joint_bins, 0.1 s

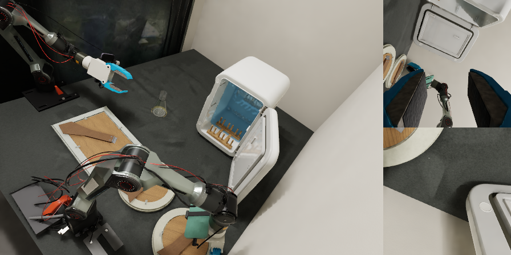R joints -57 111 -88 1 64 -47, 350 -644 57, 26 -15 -96, 60 80 4, 26. L joints 52 64 -20 51 -53 -15, 277 60 227, 54 -84 -1, 36 22 91, 49. Camera -44 -707 863, 52 50 -69, 83 -50 27

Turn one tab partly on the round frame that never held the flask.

128 129 129 128 126 131 40 128 128 128 128 128 128 80
